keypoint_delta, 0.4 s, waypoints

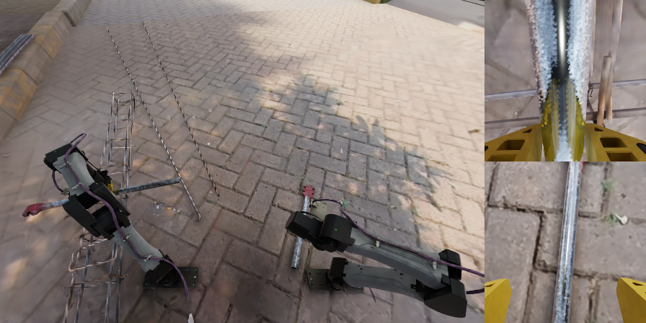R 253 712 270, 15 82 56, 97 0 -26, 70. L -541 688 386, 1 100 1, -24 -1 97, 25. Camera 853, 0 78 63, 100 0 0

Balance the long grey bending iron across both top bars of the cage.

R486545488524493512511491500 L474497478495500473486499523
